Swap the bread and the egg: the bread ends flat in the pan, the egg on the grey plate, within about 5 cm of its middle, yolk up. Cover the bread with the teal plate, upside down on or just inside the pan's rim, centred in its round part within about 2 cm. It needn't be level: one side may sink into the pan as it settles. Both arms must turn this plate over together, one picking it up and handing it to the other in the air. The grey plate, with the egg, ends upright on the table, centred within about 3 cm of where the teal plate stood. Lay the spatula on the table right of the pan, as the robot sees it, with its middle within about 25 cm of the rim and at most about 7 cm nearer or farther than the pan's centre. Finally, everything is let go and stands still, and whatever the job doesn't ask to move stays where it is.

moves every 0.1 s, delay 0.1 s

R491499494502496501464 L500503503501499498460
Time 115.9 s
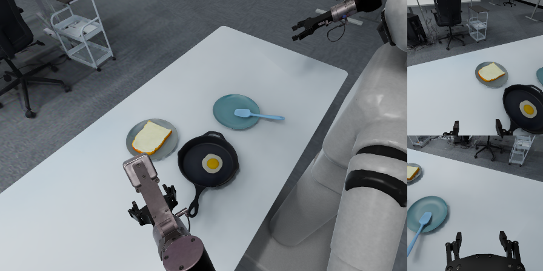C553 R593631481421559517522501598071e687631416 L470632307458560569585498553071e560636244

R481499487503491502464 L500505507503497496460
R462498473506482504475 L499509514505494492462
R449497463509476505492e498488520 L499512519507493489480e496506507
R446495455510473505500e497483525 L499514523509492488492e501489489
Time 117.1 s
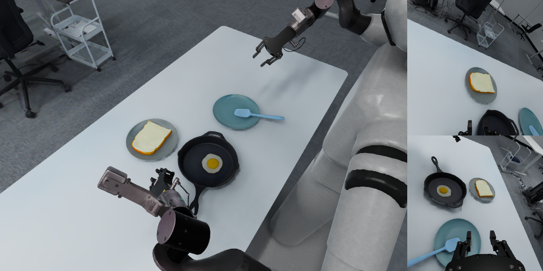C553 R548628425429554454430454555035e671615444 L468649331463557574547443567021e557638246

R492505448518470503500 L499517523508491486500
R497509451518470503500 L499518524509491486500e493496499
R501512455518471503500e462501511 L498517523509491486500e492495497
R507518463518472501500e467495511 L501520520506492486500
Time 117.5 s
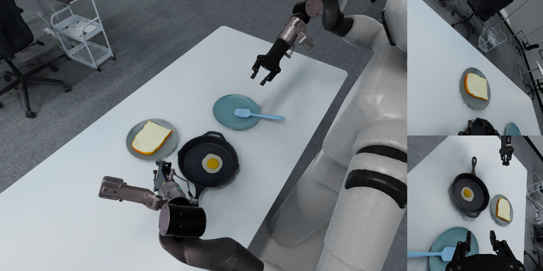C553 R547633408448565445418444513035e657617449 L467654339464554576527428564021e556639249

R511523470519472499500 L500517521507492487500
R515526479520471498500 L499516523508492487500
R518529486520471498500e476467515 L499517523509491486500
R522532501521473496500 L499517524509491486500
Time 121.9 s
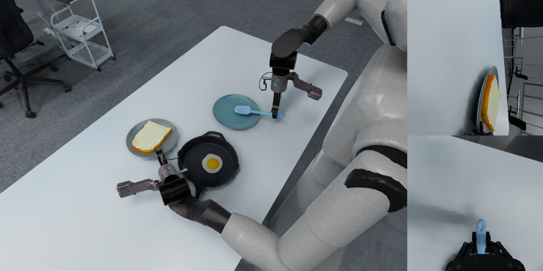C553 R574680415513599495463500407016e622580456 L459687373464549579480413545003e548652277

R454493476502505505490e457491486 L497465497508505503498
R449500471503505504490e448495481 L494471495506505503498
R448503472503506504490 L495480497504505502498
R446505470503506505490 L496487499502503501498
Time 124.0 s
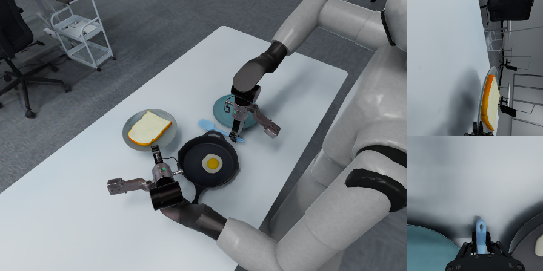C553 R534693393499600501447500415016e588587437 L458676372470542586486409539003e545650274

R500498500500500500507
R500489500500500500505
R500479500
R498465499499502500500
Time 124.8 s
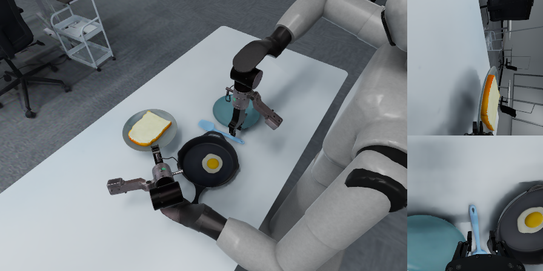C553 R532677390500600495435497424040e589581439 L458676372470542586486409539003e545650274

R484497481489531498505e496504497
R482499482490532498500
R484500479489532498500
R485500478489531498500
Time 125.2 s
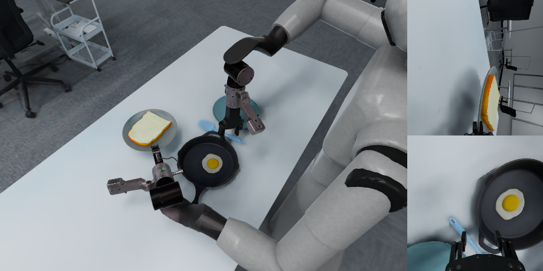C553 R524675382496598479406489469053e589584438 L458676372470542586486409539003e545650274

R486500480489529498500
R485500480489530498500
R484500479488532497500
R485500478488532497500
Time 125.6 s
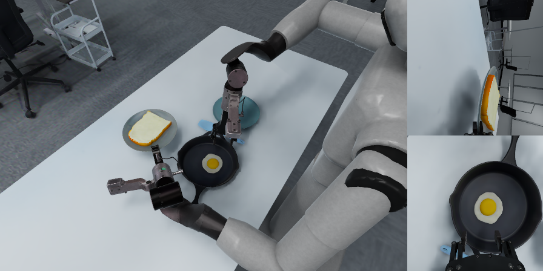C553 R517675373486594467402491516053e590594438 L458676372470542586486409539003e545650274

R485500478488532498500e509546497
R488506478489527498500e508549493
R491512477489522498500
R493520482494512498500
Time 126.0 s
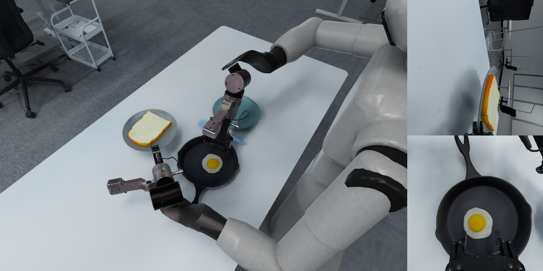C553 R511676367474589464415497552053e592607437 L458676372470542586486409539003e545650274

R495527486497504499500
R496523491
R499517494
R499508497
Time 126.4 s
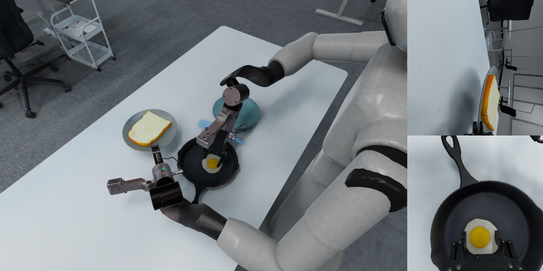C553 R509685362472588462419500558053e592616432 L458676372470542586486409539003e545650274

R499503499
hold
hold
hold
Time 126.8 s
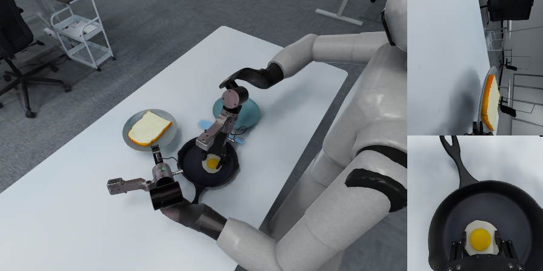C553 R509687362472588462419500559053e591617431 L458676372470542586486409539003e545650274

R501501500
R501502500
R501504501
R501504502
R502504502
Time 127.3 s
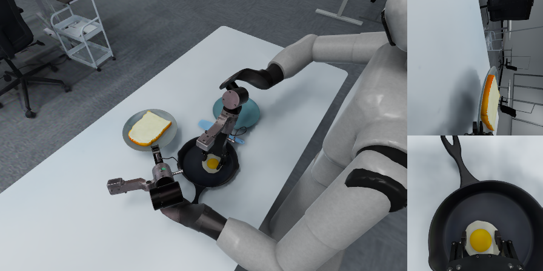C553 R509688362472588462419500558053e592617431 L458676372470542586486409539003e545650274

R501503502
R500503501
R500503501
R500504500
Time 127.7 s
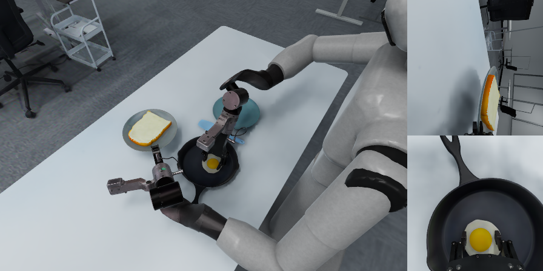C553 R509689362472588462419500558053e592617431 L458676372470542586486409539003e545650274

R500505500e498496501
R500503500e498495501
R499502502
R499502500
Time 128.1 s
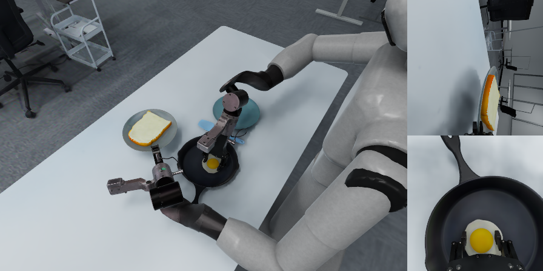C553 R509691362472588462419500558053e592617431 L458676372470542586486409539003e545650274

R500503500
R500500500
hold
hold
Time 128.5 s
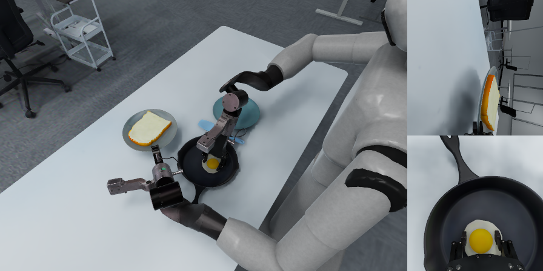C553 R509691362472588462419500558053e591617431 L458676372470542586486409539003e545650274

hold
R500500500500500500494
R500500500500500500494
R500500500500500500488
R501500499500500500488
R501500499500500500488
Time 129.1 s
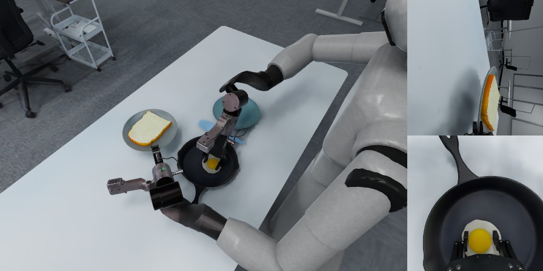C553 R509691362472588462419499558043e591617431 L458676372470542586486409539003e545650274

R501501500500500500488
R500501500500500500488
R500500500500500500488
R500500500500500500494
